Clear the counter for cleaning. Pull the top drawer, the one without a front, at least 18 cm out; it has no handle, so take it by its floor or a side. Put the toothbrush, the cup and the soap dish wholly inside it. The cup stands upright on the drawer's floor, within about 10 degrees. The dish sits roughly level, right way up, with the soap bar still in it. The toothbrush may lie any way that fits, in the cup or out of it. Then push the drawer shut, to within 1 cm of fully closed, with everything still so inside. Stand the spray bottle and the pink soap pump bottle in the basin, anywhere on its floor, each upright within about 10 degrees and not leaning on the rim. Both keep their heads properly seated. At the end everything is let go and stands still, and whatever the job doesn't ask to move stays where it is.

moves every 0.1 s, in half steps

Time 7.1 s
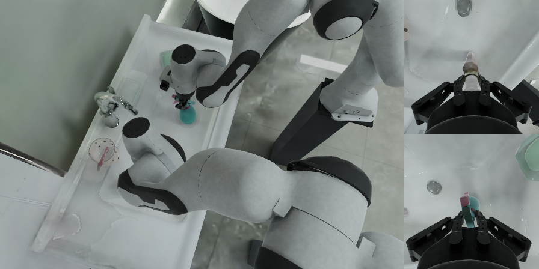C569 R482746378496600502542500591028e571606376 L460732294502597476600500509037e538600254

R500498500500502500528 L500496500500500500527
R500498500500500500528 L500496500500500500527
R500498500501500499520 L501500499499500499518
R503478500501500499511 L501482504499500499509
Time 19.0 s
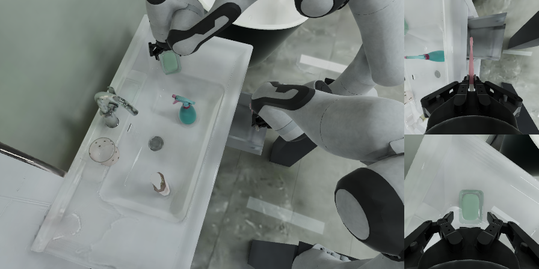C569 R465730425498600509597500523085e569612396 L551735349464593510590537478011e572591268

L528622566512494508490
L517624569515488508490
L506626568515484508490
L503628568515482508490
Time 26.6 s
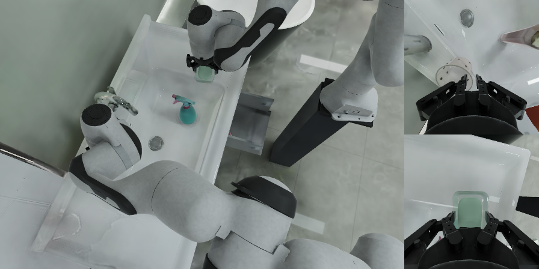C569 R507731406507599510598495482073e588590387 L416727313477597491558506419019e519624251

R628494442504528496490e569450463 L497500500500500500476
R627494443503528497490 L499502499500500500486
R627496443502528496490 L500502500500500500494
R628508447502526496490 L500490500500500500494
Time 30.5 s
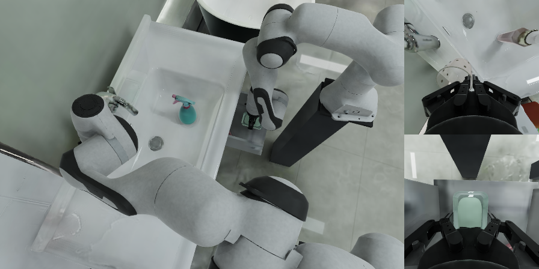C569 R568832395509600497471500404082e558669400 L416715313477597491558506419006e521618250

R500498503500500500507
R499476501
R497454503
R504422496506502500500 L514500503
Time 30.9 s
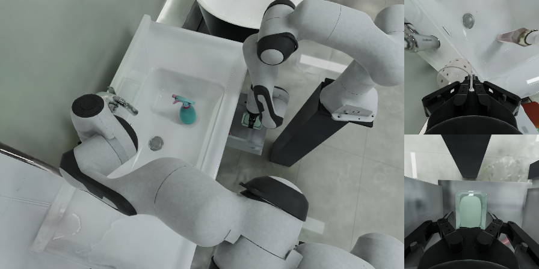C569 R567826395509600498471501404085e558663398 L417715313477597491558506419006e522617250

R513406491510506499500 L529500505
R539396475524512497500 L563498513499500499494
R552396465534518493500 L586496516497500497494
R552392471534514493500 L617496523497498497494
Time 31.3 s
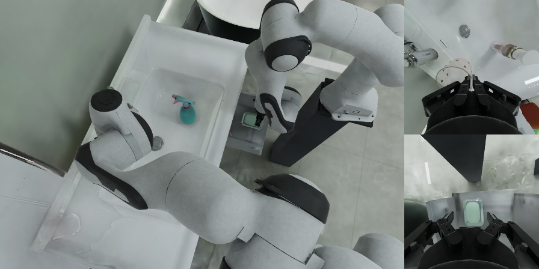C569 R575805391512598514462518409085e556645381 L431715316480597491558504419006e528609250

R538390482530512494500 L631496524497498497494
R516380518513510496500 L639498524
R498374537 L635496525499498499494
R476374557489498500500 L631498527499496499494
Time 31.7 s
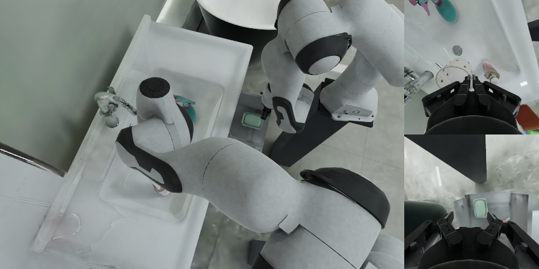C569 R577780394514597522458526413085e565620367 L460714322482598489559502420006e540597250

R463378564482492501500 L631498527497496497494
R450386567477490502500 L632498528
R449388569477488502500 L632496528497498497494
R442392567479488503500 L632498528
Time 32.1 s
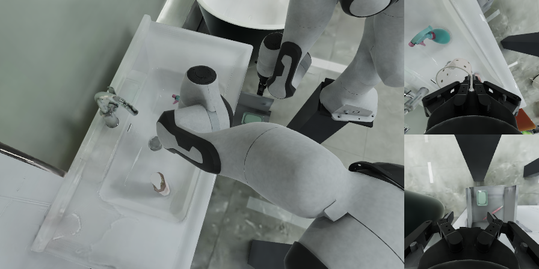C569 R566755409511599508465511407085e585592381 L489714329484598487560499420006e551589251

R438396565479490503500 L629500531499498496494
R435400568481492503500 L630502532
R432400571487492504500 L629502534499500496494
R431404566494494505500 L629504537
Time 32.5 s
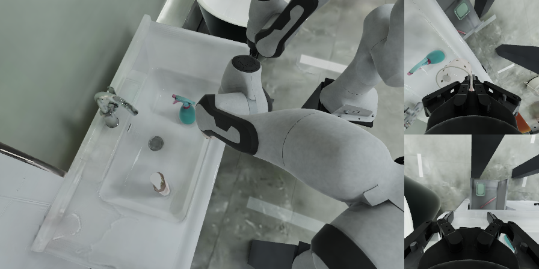C569 R552733424506600497471499404085e605580386 L518714336487598487560497420006e559586253

R431410561498496507500 L629508539497498497494
R443430547504500507500 L624518546
R456446535507502507500 L621528552497500497494
R482478513506502503500 L605550561
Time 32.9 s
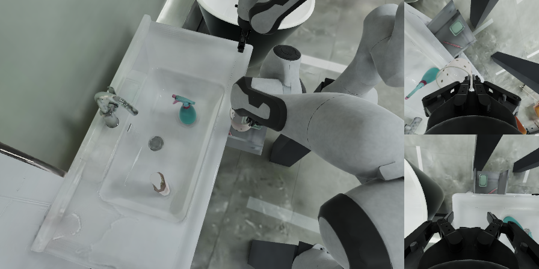C569 R541720434500600500471500404085e612578388 L545719346489598485560495420006e564588260

R496494501 L592566568
R503504497 L575586572503500503494
L565598571
L548610567504498504494
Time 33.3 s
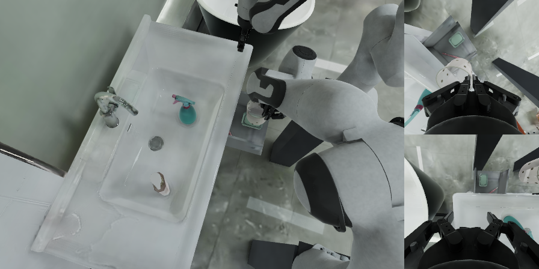C569 R541719434500600500471500404085e613578388 L562738359489598486560496420006e562601275

L540614567503498506494
L531620564504498507494
L529624558503498506494
L518630546504494507494
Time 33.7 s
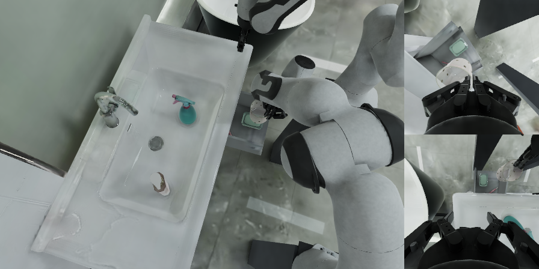C569 R541720434500600500471500404085e612578388 L570763370486598488562499422006e565622291

L511634536504492507494
L505630509502488509494
L499624487502484509494
L487618465501484510494
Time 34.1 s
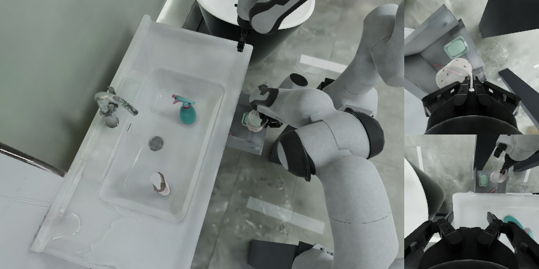C569 R541720434500600500471500404085e612578388 L571790369482598487570503428006e570642299

L483620455501484507494
L487606465500490506494
L491590484
L494558500501498504494
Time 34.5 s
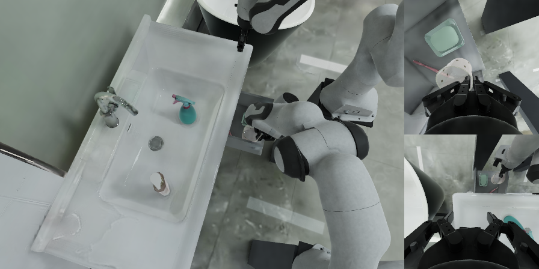C569 R541720434500600500471500404085e612578388 L569811362481597486574505433006e572657301

L496542504
L498528504
L498524504
L499514501
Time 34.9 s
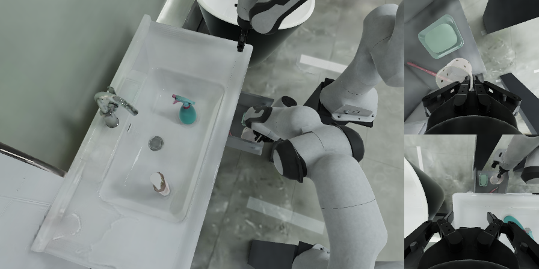C569 R541720434500600500471500404085e612578388 L569817362480597486575506434006e573663300

L497506503
hold
hold
hold
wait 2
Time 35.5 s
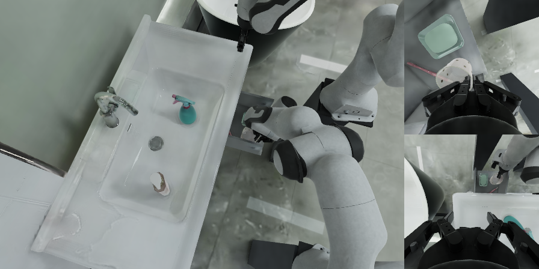C569 R541720434500600500471500404085e612578388 L569817362480597486574506433006e573664300

hold
hold
hold
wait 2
L500498500500500500528
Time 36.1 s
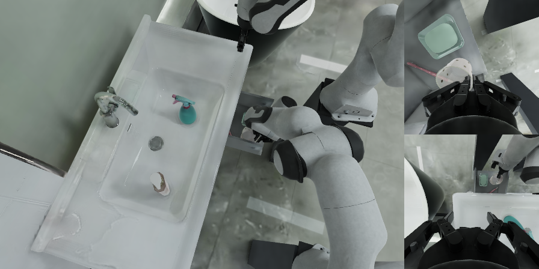C569 R541720434500600500471500404085e612578388 L569817362480597486574506433007e573664300

L500498500500500500528
L500498500500500500525
L500498500500500500516
L504480502500500500507
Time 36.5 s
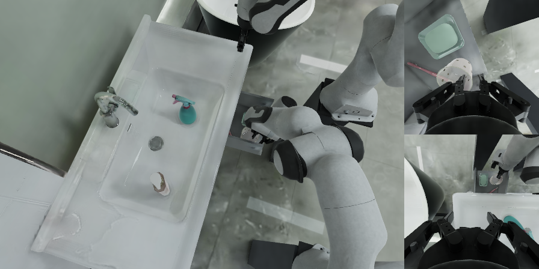C569 R541720434500600500471500404085e612578388 L569817362480597486574506433034e573663301

L508464503
L517444501501500499466
L521440497503500497466
L532454482506502492470
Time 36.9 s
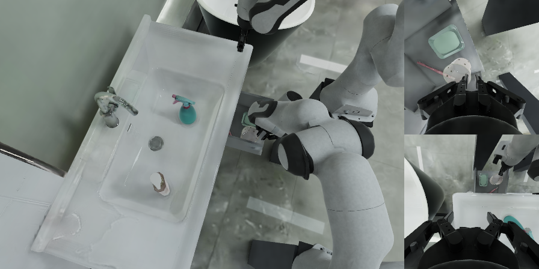C569 R541720434500600500471500404085e612578388 L573806363481597488574506433015e574653301

L540470469510504488480
L549492447516506482490
L550500433519506482500
L530504435515506489500
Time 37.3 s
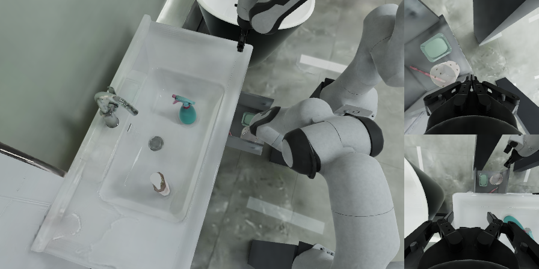C569 R541720434500600500471500404085e612578388 L582805352492600499571505430001e574645300

L509502448507506496500
L485500478503508506499
L472498490498508510499
L467498503497506514499
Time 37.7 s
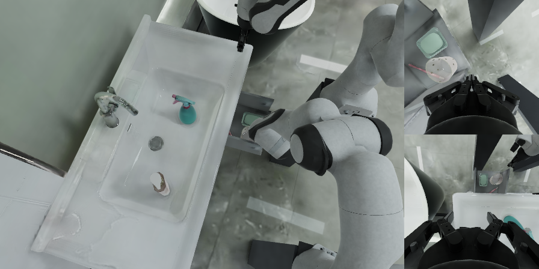C569 R541720434500600500471500404085e612578388 L578805347488599500567508426001e578644301

L473498509497506514499
L473500512497508514499
L470502511495508513499
L451502518495510518499
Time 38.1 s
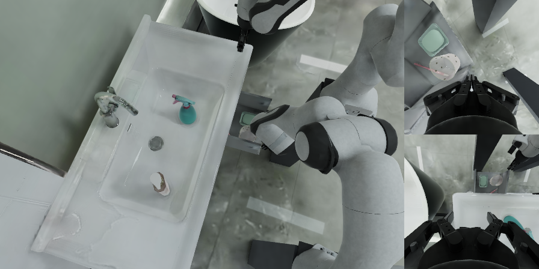C569 R541720434500600500471500404085e612578388 L572805349478597498562512422001e581644301

L440502523493512522499
L427502529489516532499
L421502535486518538499
L412504540488520541499
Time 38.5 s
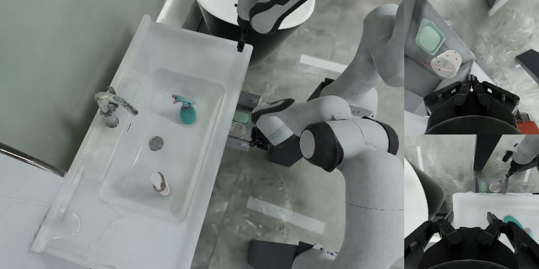C569 R541720434500600500471500404085e612578388 L556805353454589492548517414001e585649302

L411504542490522539499
L409502543490520536499
L410500544490518534499
L412500546492518532499
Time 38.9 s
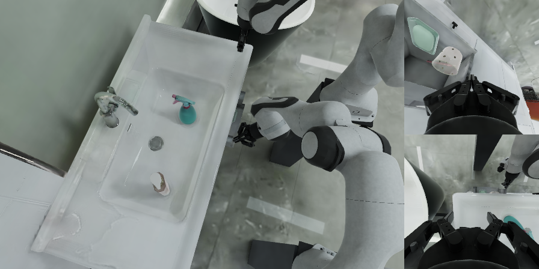C569 R541720434500600500471500404085e612578388 L537806359432573492531519407001e589661302

L413500544492518532499
L432498541495514527499
L446498536498512521499
L463498531498510513499
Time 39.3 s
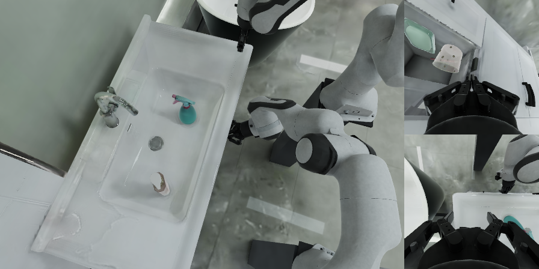C569 R541720434500600500471500404085e612578388 L523806363419559494521518404001e588672301

L472496529501508510499
L481496526500508506499
L482496525501508504499
L508486523503506503499
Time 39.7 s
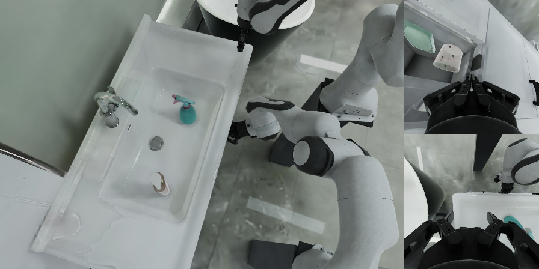C569 R541720434500600500471500404085e612578388 L519806364417555495518518403001e588675300

L526474522504504502499
L547466516507506493540e512442513
L557470485506502486540e512420513
L554484464511502476540
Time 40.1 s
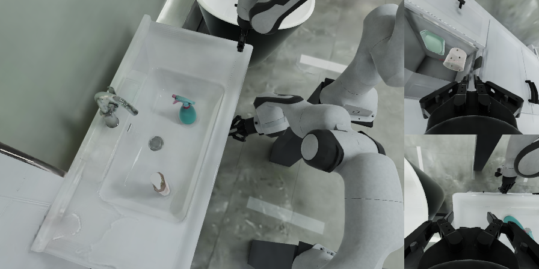C569 R541720434500600500471500404085e612578388 L529800366421561500516522404019e591664302

L555484463517502471540
L555482466515502472540
L548482467514502477540
L525494483508500488540
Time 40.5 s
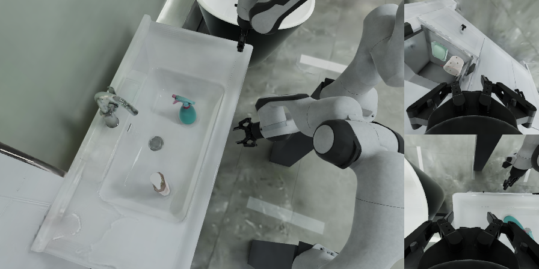C569 R541720434500600500471500404085e612578388 L540797360433574508520528406056e593651302

L505500490503500497534
L497504500500500503525
L503504500500500500515
L501502499500500500506
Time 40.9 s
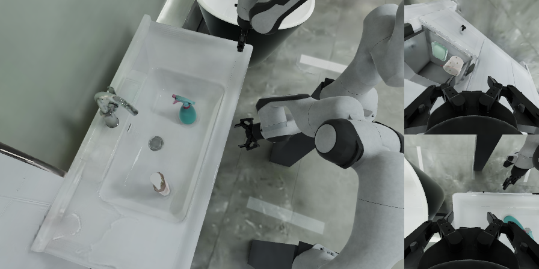C569 R541720434500600500471500404085e612578388 L540797360433574508520529406085e593650302

hold
hold
hold
hold
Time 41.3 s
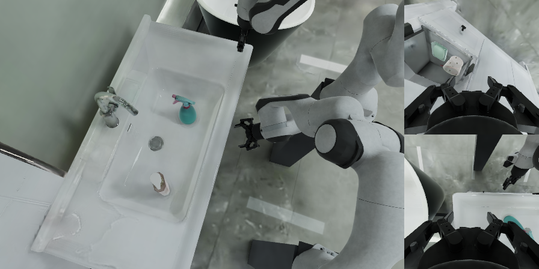C569 R541720434500600500471500404085e612578388 L540797359433574508520529406085e593650302

hold
hold
hold
hold
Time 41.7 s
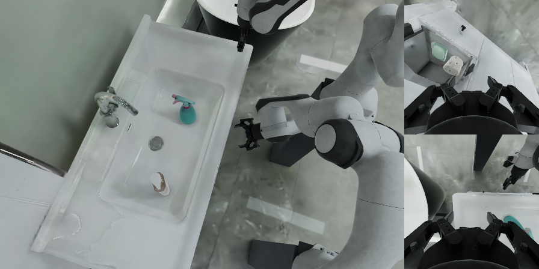C569 R541720434500600500471500404085e612578388 L540797359433574508520529406085e593650302

hold
hold
hold
hold
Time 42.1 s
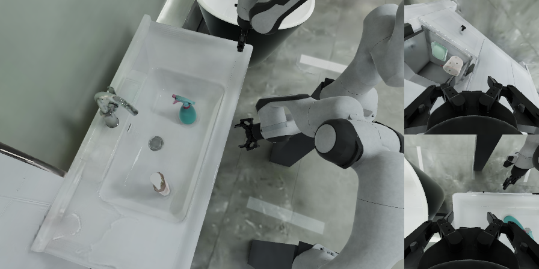C569 R541720434500600500471500404085e612578388 L540797359433574508520529406085e593650302

done
